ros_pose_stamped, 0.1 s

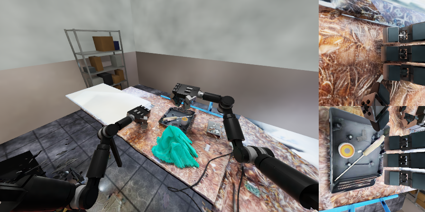R 665 -135 172, 14 -2 -99, -91 -40 -12, 18, tips -113 -70 126, -94 -93 123, -71 -111 123, -47 -128 115. L 639 119 9, -10 20 -98, 98 17 -6, 13, tips -109 73 125, -90 89 118, -66 106 119, -44 125 112. Base. Camera 34 1 600, 83 -1 -55, 0 -100 0
right_pose: {position: {x: 0.6653, y: -0.1355, z: 0.1719}, orientation: {x: -0.834, y: 0.547, z: -0.066, w: 0.029}}
right_gripper: {position: 0.0184}
right_thumb: {thumb_x: -0.1127, thumb_y: -0.0704, thumb_z: 0.1262}
right_index: {index_x: -0.0943, index_y: -0.0932, index_z: 0.1229}
right_middle: {middle_x: -0.0705, middle_y: -0.1112, middle_z: 0.1231}
right_ring: {ring_x: -0.0473, ring_y: -0.1282, ring_z: 0.1153}
left_pose: {position: {x: 0.6388, y: 0.1193, z: 0.0092}, orientation: {x: -0.641, y: -0.759, z: -0.046, w: 0.102}}
left_gripper: {position: 0.0127}
left_thumb: {thumb_x: -0.1090, thumb_y: 0.0729, thumb_z: 0.1250}
left_index: {index_x: -0.0902, index_y: 0.0886, index_z: 0.1178}
left_middle: {middle_x: -0.0663, middle_y: 0.1061, middle_z: 0.1189}
left_ring: {ring_x: -0.0440, ring_y: 0.1245, ring_z: 0.1125}
base: {forward: 0.0000, left: 0.0000, turn_left: 0.000}

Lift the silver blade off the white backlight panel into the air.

right_pose: {position: {x: 0.6655, y: -0.1355, z: 0.1721}, orientation: {x: -0.834, y: 0.547, z: -0.066, w: 0.030}}
right_gripper: {position: 0.0182}
right_thumb: {thumb_x: -0.1130, thumb_y: -0.0705, thumb_z: 0.1261}
right_index: {index_x: -0.0945, index_y: -0.0935, index_z: 0.1230}
right_middle: {middle_x: -0.0707, middle_y: -0.1114, middle_z: 0.1232}
right_ring: {ring_x: -0.0474, ring_y: -0.1284, ring_z: 0.1154}
left_pose: {position: {x: 0.6389, y: 0.1193, z: 0.0044}, orientation: {x: -0.641, y: -0.759, z: -0.045, w: 0.102}}
left_gripper: {position: 0.0121}
left_thumb: {thumb_x: -0.1090, thumb_y: 0.0727, thumb_z: 0.1251}
left_index: {index_x: -0.0901, index_y: 0.0884, index_z: 0.1177}
left_middle: {middle_x: -0.0658, middle_y: 0.1054, middle_z: 0.1186}
left_ring: {ring_x: -0.0445, ring_y: 0.1252, ring_z: 0.1129}
